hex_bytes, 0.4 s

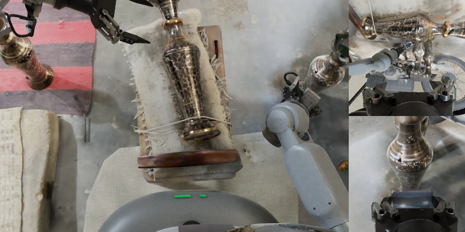R 390 1107 381, 43 76 49, 73 3 -68, 80. L -53 725 409, 88 47 -10, 4 14 99, 92. Camera 1273, 0 96 28, 100 0 0

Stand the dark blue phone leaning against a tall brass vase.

7EB7FF84C7B580D7F856B800800800800800800081
